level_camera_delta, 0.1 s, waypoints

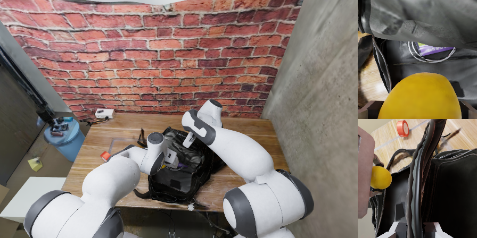R 61 829 540, -41 90 -13, 38 29 88, 15. L -89 924 447, 1 100 7, 95 1 -31, 65. Camera 1146, 1 77 64, 100 -1 0

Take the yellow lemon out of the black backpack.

R500500500500500500498 L463482499505501496496
